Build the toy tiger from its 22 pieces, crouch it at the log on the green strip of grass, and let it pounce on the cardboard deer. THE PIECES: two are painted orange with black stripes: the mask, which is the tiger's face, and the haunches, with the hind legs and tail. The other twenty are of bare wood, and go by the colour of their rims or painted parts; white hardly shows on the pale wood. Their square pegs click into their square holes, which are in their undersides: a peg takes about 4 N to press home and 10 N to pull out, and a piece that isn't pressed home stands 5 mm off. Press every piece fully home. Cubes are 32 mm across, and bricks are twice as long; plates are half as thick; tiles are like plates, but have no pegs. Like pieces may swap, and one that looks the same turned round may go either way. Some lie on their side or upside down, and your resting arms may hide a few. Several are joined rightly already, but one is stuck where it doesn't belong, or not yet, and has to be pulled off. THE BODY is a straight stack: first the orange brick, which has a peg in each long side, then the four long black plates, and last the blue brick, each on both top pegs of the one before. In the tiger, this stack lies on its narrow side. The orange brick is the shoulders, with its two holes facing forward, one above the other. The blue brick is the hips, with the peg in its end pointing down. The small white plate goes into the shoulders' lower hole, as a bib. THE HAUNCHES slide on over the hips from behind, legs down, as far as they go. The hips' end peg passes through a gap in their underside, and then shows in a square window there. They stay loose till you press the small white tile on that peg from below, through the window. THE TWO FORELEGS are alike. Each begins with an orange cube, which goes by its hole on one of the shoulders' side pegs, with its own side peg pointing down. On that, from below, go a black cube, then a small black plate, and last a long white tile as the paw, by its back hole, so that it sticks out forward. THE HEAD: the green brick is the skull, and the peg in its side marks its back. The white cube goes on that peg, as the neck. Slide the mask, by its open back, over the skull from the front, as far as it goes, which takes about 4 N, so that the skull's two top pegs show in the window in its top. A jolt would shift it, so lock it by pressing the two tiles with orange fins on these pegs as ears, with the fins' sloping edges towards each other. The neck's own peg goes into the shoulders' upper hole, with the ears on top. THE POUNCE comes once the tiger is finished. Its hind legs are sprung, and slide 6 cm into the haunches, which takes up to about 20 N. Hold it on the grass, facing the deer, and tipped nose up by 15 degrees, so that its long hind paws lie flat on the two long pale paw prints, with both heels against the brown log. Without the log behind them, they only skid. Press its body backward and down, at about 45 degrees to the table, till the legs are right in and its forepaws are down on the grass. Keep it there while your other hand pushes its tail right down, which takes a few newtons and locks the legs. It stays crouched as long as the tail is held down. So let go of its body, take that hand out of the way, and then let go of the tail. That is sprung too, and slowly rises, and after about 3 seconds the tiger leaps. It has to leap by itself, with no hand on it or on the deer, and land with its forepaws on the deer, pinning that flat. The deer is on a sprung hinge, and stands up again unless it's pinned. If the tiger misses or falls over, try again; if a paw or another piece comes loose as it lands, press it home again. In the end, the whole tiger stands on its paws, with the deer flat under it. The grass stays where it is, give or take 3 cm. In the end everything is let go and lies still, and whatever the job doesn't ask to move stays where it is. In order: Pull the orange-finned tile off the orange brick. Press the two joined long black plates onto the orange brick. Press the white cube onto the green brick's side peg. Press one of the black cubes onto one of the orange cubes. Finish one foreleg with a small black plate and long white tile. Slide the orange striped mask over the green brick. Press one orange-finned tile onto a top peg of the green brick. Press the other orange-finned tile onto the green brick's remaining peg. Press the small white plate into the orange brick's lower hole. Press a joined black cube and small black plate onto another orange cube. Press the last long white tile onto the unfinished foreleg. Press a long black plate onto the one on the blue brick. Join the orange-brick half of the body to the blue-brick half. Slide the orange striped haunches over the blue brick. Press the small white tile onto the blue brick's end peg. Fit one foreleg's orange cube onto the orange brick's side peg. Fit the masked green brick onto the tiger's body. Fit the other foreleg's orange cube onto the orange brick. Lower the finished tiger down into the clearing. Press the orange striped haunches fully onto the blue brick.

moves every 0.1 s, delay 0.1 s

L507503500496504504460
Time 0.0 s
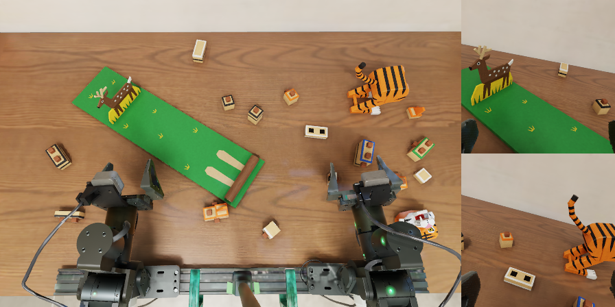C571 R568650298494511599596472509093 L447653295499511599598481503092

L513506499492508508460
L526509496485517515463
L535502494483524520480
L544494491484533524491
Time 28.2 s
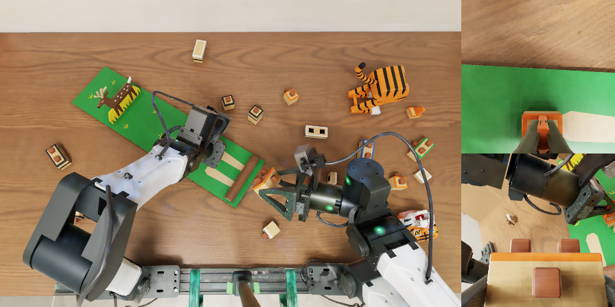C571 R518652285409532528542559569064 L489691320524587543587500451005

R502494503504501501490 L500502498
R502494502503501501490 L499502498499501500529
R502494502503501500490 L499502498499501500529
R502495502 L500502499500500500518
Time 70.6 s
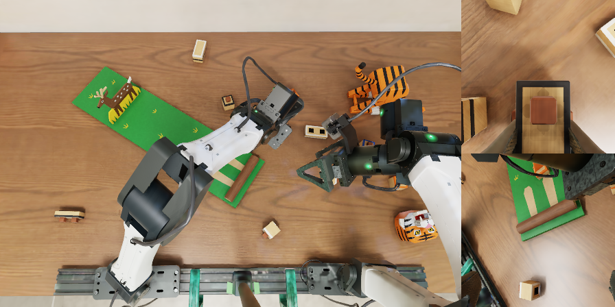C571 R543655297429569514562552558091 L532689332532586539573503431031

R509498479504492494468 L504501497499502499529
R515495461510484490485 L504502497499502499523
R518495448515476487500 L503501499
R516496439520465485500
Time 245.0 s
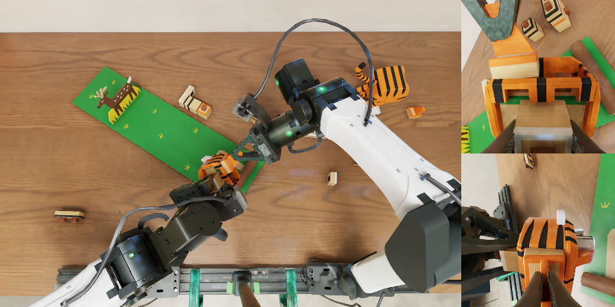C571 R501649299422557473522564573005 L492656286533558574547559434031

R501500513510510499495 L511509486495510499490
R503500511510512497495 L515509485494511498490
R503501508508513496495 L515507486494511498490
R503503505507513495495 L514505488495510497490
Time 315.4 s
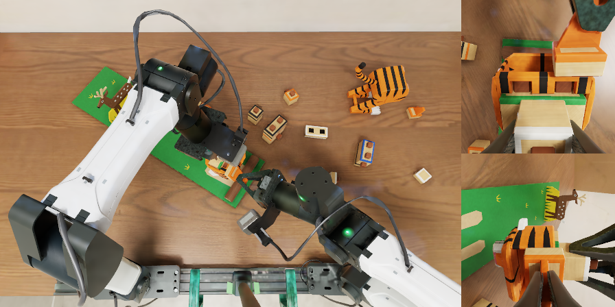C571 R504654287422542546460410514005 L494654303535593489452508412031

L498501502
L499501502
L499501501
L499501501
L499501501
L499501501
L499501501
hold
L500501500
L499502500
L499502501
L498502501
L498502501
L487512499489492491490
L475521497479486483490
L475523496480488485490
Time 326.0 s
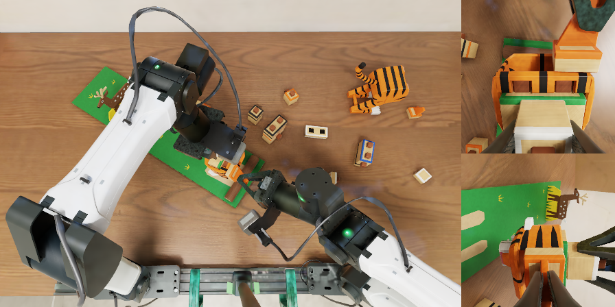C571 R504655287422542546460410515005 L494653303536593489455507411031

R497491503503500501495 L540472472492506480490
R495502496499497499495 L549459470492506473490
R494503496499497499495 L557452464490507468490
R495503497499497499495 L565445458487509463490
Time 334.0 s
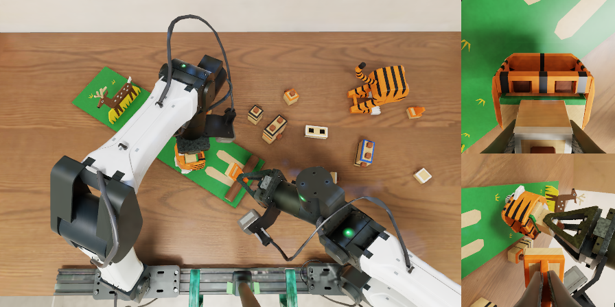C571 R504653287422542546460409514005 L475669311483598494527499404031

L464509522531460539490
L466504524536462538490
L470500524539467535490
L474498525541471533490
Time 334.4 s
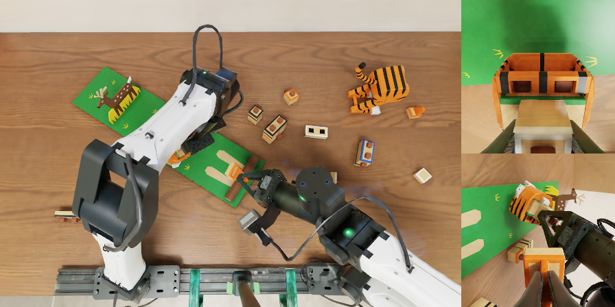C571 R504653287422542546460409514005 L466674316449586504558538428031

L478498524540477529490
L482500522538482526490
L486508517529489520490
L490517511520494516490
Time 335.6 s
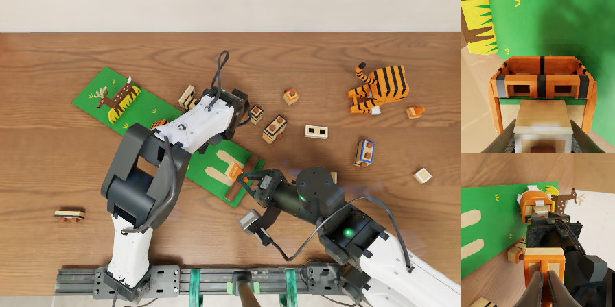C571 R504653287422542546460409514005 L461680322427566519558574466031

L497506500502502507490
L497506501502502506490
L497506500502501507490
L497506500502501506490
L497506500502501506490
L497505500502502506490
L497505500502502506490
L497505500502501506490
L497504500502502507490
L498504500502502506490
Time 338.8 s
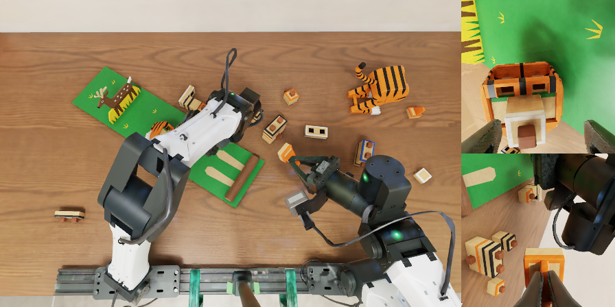C571 R531652300434541563465409522005 L472677322443576531569565467059

R490505529500504499495 L494495496509521493500
R491501523501503500495 L491498494510522497500
R493501519 L487497493511521499500
R495498512 L485494492512520502500
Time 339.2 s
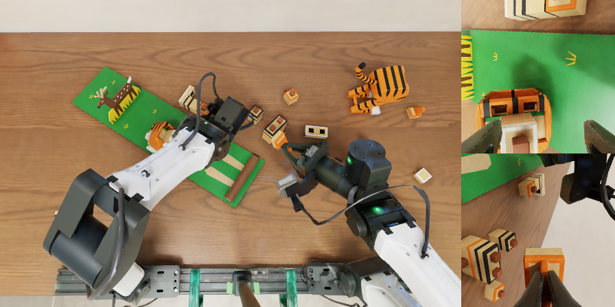C571 R529655306435542564465409524005 L473678323463577552571559463059

R496495508 L484493490514520503500
R496493506 L483495488515518505500
R496493505 L482498486515517507500
R496493505 L482502485513514508500
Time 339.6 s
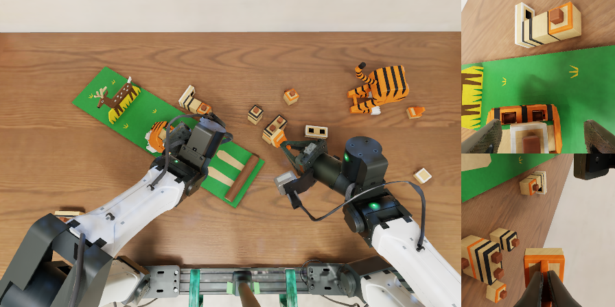C571 R529656308436542564465410525005 L472676321481566573567563461059

R496493505 L482506483512511509500
R496493505 L483505483511508509500
R496493505 L483505483510506509500
R496493505 L483502485508504508500
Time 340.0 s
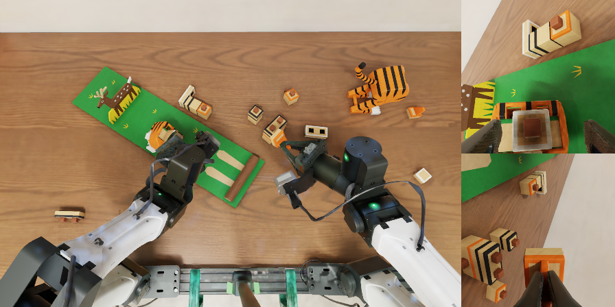C571 R528656308436542564465409524005 L469676317493551586559571463059

R498495504 L484501486507503507500
R499498503 L486500489506501506500
L487500491505500505500
L488501493503498504500
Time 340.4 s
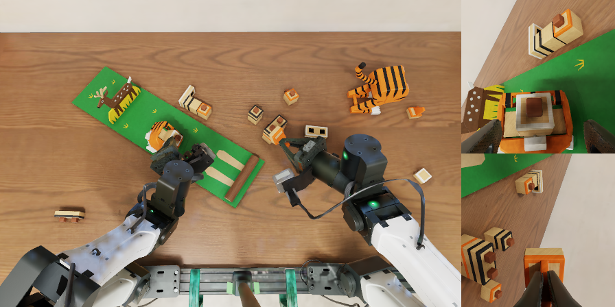C571 R528655309436541565465409524005 L467676314496544590555576465059

L489500495502497503500
L490499497501496502500
L491498498501496502500
L490499498502495502500
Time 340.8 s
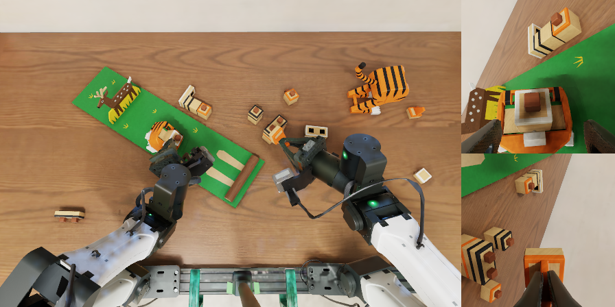C571 R528654309436541565465409523005 L466676313497544590553577465059

L490499498501495502500
L490500498501495502500
L490500497501496502500
L491500498501496502500
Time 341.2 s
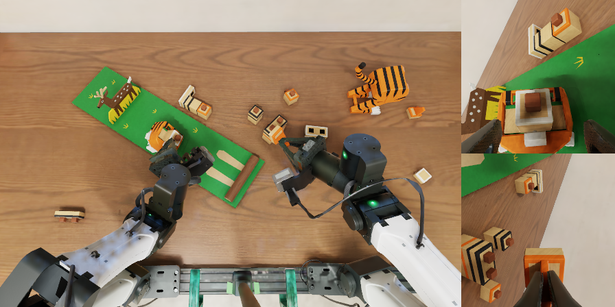C571 R528654309436541565465409523005 L466676313497544590553577464059

L490500498501495502500
L490499498501495502500
L490499498501495501500
L490499498501495501500
L490499498501495501500
L490499498501495501500
L490499498502495501500
L491499498502495501500
L490500498501495502500
L490501497501495502500
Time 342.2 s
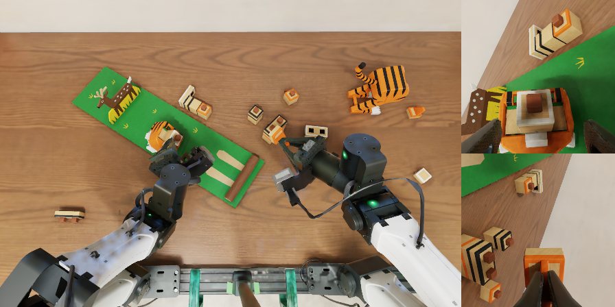C571 R528654309436541565465409523005 L467676313497543590553577465059

L490501497501495502500
L490501497501495502500
L491501497501495502500
L491501497501495502500
L491501497501496502500
L491501497501496502500
L490503501502495501500
L489504504503495500500
L487510507502494500500
L486513507501495501500
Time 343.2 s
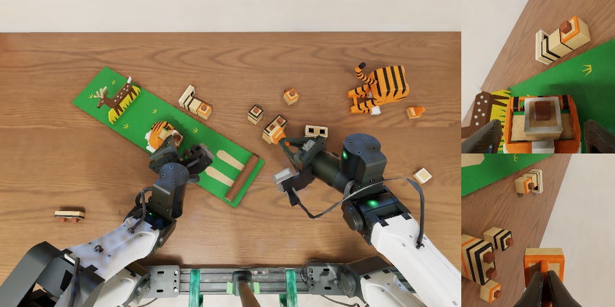C571 R528654309436541565465409523005 L466675316497539592555577469059

L487516511500495502500
L488516514499496502500
L490514514499496502500
L493505517501497501500
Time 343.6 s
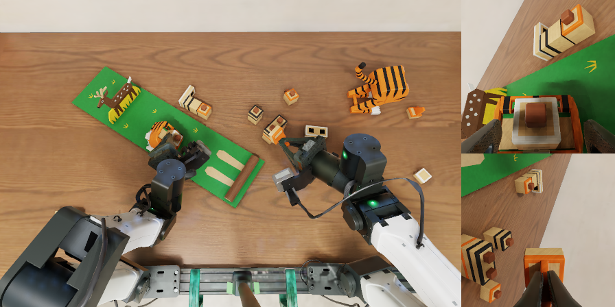C571 R528654309436541565465409523005 L464680319496540591556577469059

L496499514502497501500
L496497510502496501500
L496496506502496501500
L495495506502496501500
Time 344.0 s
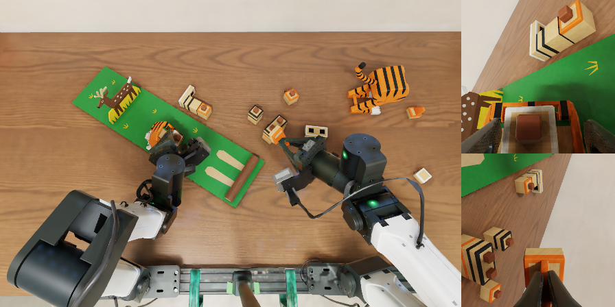C571 R528654309436541565465409523005 L464682322496541591556577468059

L495495505502496501500
L495495505502496501500
L494495505502496501500
L494495505502495501500
L494495505502495500500
L494495505503495500500
L494495505503495500500
L494496505502495501500
L494497504502495501500
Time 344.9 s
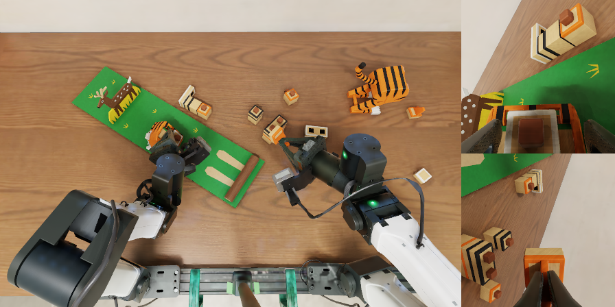C571 R528654309436541565465409523005 L464682322497540592556577468059

L494497504502495501500
L494497504502495501500
L494497504502495501500
L494496504502495501500
L494496504502495501500
L494496504502495501500
L494496504502495501500
L494496504502495501500
L495497504502496500500
L495498503501497500500
L496499501
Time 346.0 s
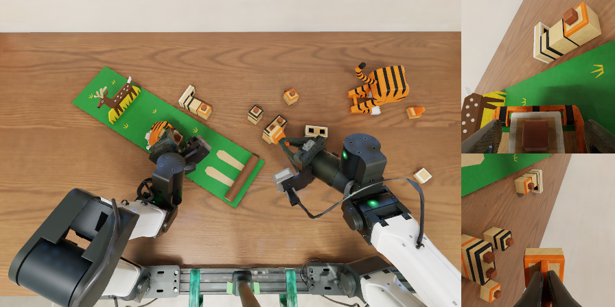C571 R528654309436541565465409523005 L464681323495540592556577470059

L497498501
L497498501
L497498501
L497498501
L497498501
L497498501
L498498501
L499498501
hold
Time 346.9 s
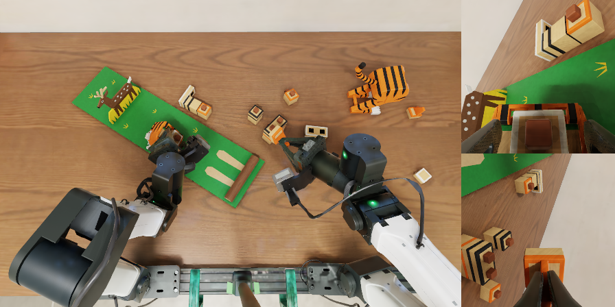C571 R528654309436541565465409523005 L463681323494540592556578470059

hold
hold
L500499500501499500460
L500499500501499500460
L500499500500500500462
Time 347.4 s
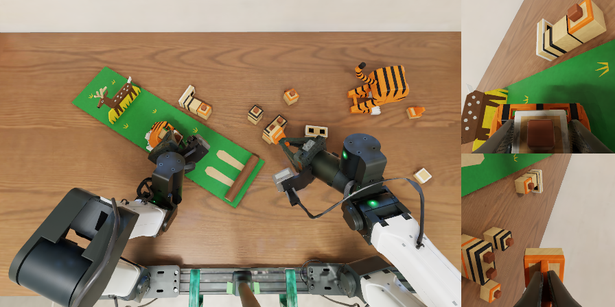C571 R528654309436541565465409523005 L463681323493539592556578471035

L501500500500500500469
L501499500500500499469
L501499500500500499469
hold
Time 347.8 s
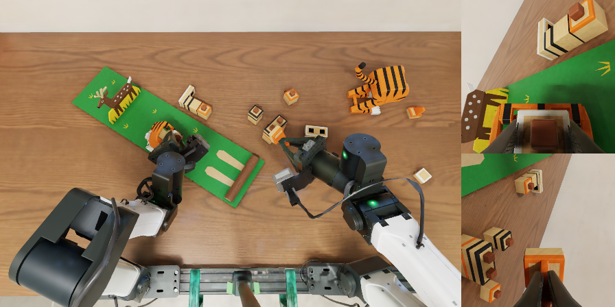C571 R528654309436541565465409523005 L463681323493539592556578471031

hold
hold
hold
hold
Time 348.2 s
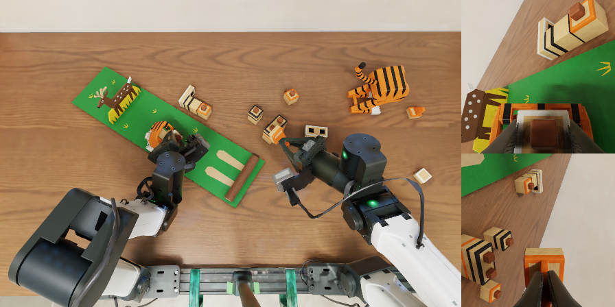C571 R528654309436541565465409523005 L463681323493539592556577471031

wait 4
L497506496498499502490
L492513493495498503490
L487519490493496504490
L483525486491495505490
L478531482489494507490
L474536479487493508490
L470540476485493509490
L469544473484492510490
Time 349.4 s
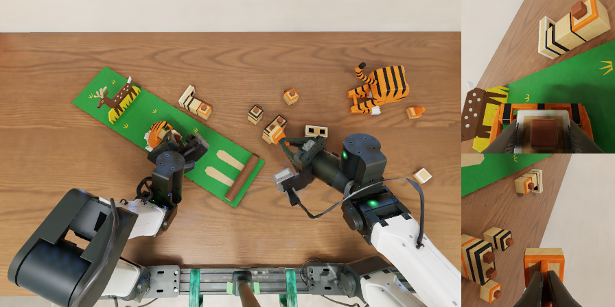C571 R528654309436541565465409523005 L461681323491540591557577472031

L472543472484493510490
L474543472484494510490
L481534478488496508490
L487526485491498505490
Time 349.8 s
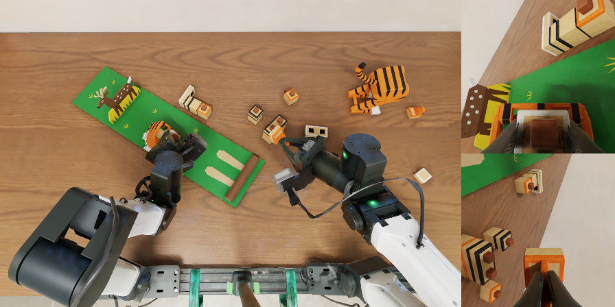C571 R528654309436541565465409523005 L461681323490539591557577473031

L493517490494499503490
L499510495497501502490
L501508497498502501490
L502506498498502501490
L502506498
L501506498
L501506498
L501506498
L501506498
L501505498
L501505498
L501505498
L501505498
L501505498
L501505498
L501505498
L501505498
L501505498
L501505498
L501505498
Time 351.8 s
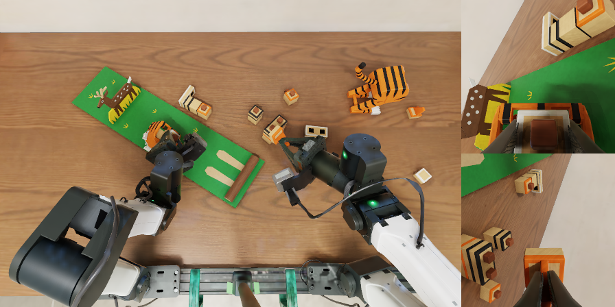C571 R528654309436541565465409523005 L461681323490539592557578473031

L500505498
L500504498
L500504498
L499504498
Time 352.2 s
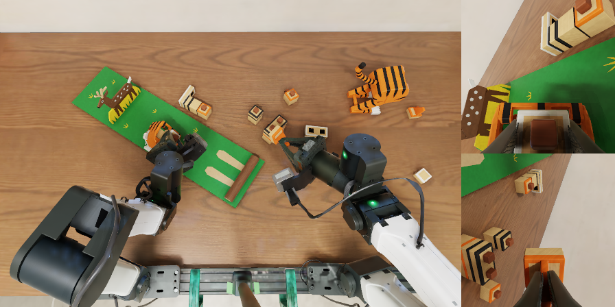C571 R528654309436541565465409523005 L461682324491539592556578472031

L499504498
L499504498
L500504498
L500504498
L500504498
L500497499
L500489499
L502481505498499497490
L503476511498498494490
L504476521496495488490
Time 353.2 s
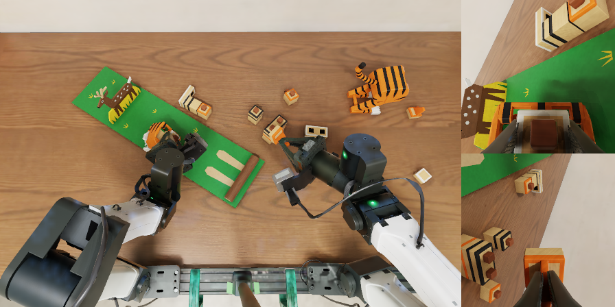C571 R528654309436541565465409523005 L461681323490547588554576465031

L505475528494492483490
L504473530493489479490
L503471528493487477490
L501468525493484475490
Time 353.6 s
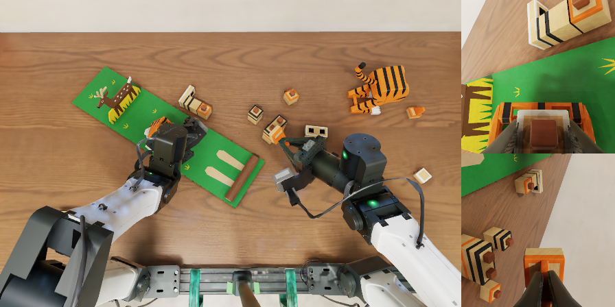C571 R528654309436541565465409523005 L461681327489562578563564457031

L499465524493482475490
L496470520491478475490
L493476516489475474490
L492483511487471474490
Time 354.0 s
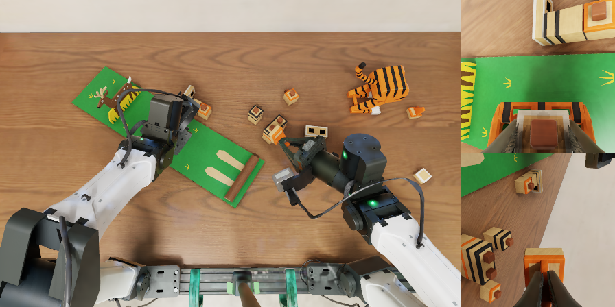C571 R528654309436541565465409523005 L460677330491578561582541459031

L492486509487469475490
L493487508488470478490
L494488507490471481490
L495492507493475485490
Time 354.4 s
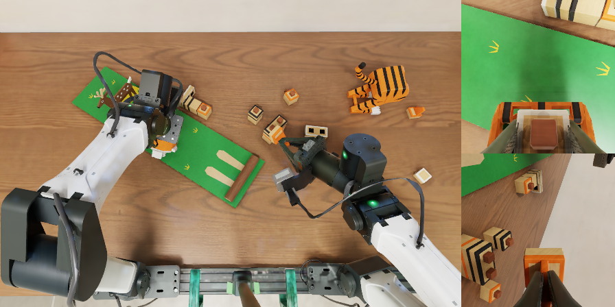C571 R528654309436541565465409523005 L457677327495593536597513481031

L496496508496479488490
L497500508500486492490
L497502509502491495490
L497498509504494498490
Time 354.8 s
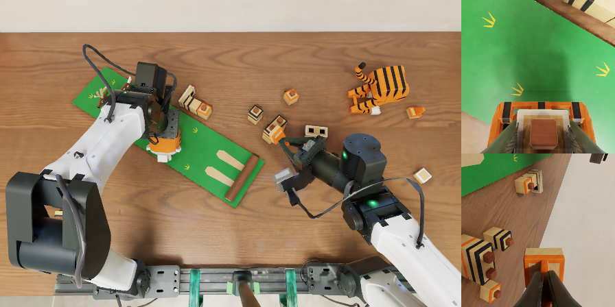C571 R528654309436541565465409523005 L457680327499596529600502495031

L496496507503495499490
L494495505503496500490
L494495505503497500490
L494495505503497500490
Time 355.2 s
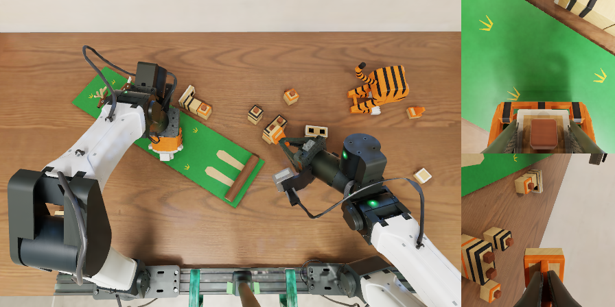C571 R528654309436541565465409523005 L458680328500596529600501497031

L494495505503497501490
L494495504502497501490
L494495504502497501490
L494495504503497501490
L494494505503497501490
L494495504503497501490
L495494504503497501490
L495495504503497501490
L495495504503497501490
L494495504502497501490
L494495504502497501490
L494494504503497501490
L495494504503497501490
L494494504503497501490
L494494504503497501490
L494494504503497501490
L494494504503497501490
L494494504503497501490
L495495503502498501490
L496495502
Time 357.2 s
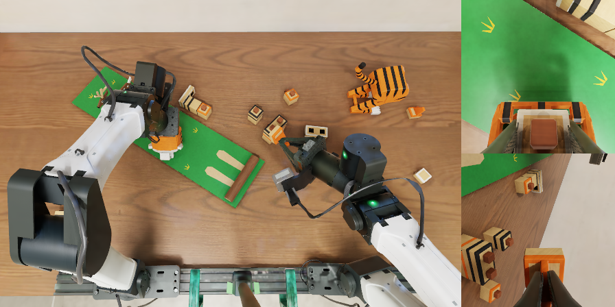C571 R528654309436541565465409523005 L457680329500595530600501498031

L498495502
L498495502
L498495502
L498498502
L498501502
L498503502
L498506499
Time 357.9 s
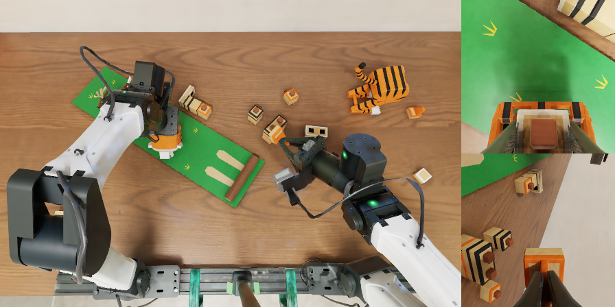C571 R528654309436541565465409523005 L457680330500595532600500499031

L498511494498499501490
L497515490496499501490
L497520486493499501490
L498524482491500501490
